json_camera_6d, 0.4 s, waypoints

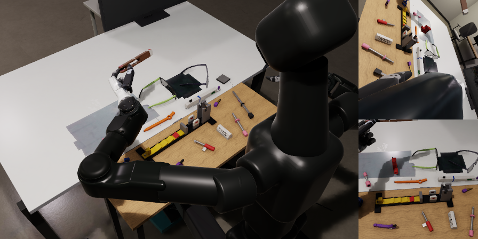R 333 -177 1323, -88 36 30, -40 -91 -8, 22, tips -31 86 169, -32 132 176, -33 99 117, -52 101 114, -69 103 109. L -176 -183 1150, 29 -85 44, -83 0 55, 15, tips -7 92 172, -7 131 183, 6 98 122, 25 101 123, 44 103 122. Camera 1054, 0 -68 -74
{"right": {"position": [0.333, -0.177, 1.323], "rotation": [-0.249, 0.193, -0.949, -0.401, -0.913, -0.081], "gripper": 0.022, "thumb": [-0.031, 0.086, 0.169], "index": [-0.032, 0.132, 0.176], "middle": [-0.033, 0.099, 0.117], "ring": [-0.052, 0.101, 0.114], "little": [-0.069, 0.103, 0.109]}, "left": {"position": [-0.176, -0.183, 1.150], "rotation": [0.468, 0.530, 0.707, -0.834, 0.003, 0.551], "gripper": 0.015, "thumb": [-0.007, 0.092, 0.172], "index": [-0.007, 0.131, 0.183], "middle": [0.006, 0.098, 0.122], "ring": [0.025, 0.101, 0.123], "little": [0.044, 0.103, 0.122]}}

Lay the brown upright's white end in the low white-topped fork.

{"right": {"position": [0.333, -0.177, 1.323], "rotation": [-0.249, 0.195, -0.949, -0.401, -0.912, -0.082], "gripper": 0.027, "thumb": [-0.031, 0.087, 0.169], "index": [-0.032, 0.132, 0.176], "middle": [-0.033, 0.099, 0.117], "ring": [-0.052, 0.101, 0.114], "little": [-0.069, 0.103, 0.109]}, "left": {"position": [-0.117, -0.100, 1.222], "rotation": [0.767, 0.540, 0.347, -0.582, 0.358, 0.730], "gripper": 0.000, "thumb": [-0.007, 0.092, 0.172], "index": [-0.007, 0.131, 0.183], "middle": [0.006, 0.098, 0.122], "ring": [0.025, 0.101, 0.123], "little": [0.044, 0.103, 0.122]}}
